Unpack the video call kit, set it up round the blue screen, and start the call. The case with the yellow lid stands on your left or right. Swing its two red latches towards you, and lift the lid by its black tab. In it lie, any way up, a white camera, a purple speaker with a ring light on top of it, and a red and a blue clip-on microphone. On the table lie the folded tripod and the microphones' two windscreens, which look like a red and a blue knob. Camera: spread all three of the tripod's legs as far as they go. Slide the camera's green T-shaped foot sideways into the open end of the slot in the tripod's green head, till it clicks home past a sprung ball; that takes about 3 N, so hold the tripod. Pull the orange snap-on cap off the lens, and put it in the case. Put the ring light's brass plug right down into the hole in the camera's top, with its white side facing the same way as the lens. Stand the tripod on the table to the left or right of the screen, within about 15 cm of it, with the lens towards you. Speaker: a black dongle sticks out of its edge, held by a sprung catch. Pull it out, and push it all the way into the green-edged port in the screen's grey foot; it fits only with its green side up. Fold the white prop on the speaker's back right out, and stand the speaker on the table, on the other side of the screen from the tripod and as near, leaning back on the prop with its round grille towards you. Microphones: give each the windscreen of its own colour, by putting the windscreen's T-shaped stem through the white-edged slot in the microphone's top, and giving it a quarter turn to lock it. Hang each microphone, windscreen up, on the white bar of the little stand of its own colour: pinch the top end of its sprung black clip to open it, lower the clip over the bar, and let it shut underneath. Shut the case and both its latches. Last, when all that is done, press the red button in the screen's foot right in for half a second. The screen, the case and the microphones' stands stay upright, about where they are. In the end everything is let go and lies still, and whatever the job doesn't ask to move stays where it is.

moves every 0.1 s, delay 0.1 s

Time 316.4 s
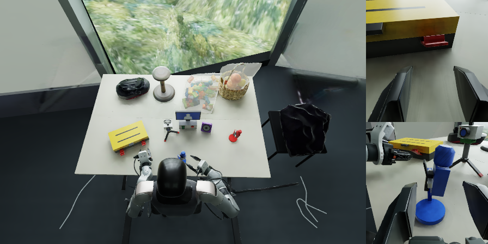C562 R508778335418502557557500582047e561760268 L441791357478529593597500523040e439773268

L505501500
L504501500
L504501499
L503501499
L502501500
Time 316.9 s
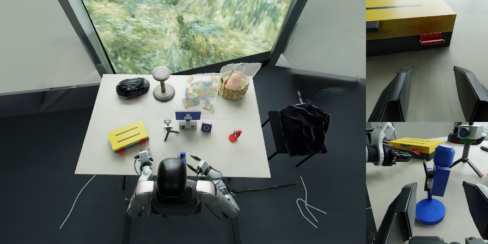C562 R508778335418502557557500582047e561760268 L442792357479529593598500522040e440773268

hold
hold
hold
L500500500500500500460
L500500500500500500460
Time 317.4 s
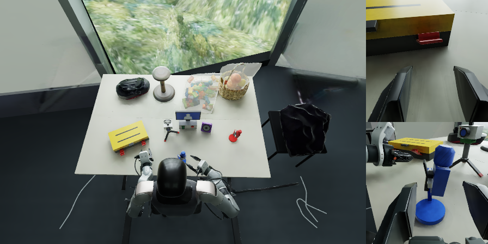C562 R508778335418502557557500582047e561760268 L442792357480529594598499521033e440773268

L500500500500500500475
L500500500500500500495
hold
hold
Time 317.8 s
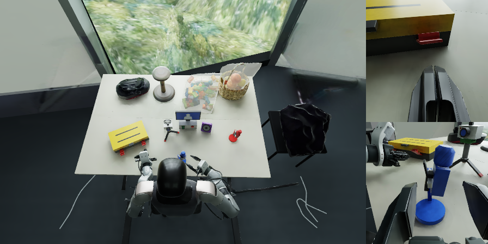C562 R508778335418502557557500582047e561760268 L442792357480529594598499521000e440773269

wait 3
L495499512
L491498524
L488490526
L487484520
L487484519
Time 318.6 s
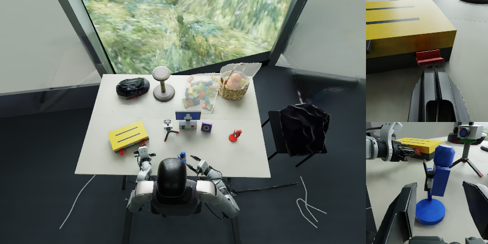C562 R508778335418502557557500582047e561760268 L440789364480528594598500520000e438774275

L487485522
L490493515
L493499506
L496500501
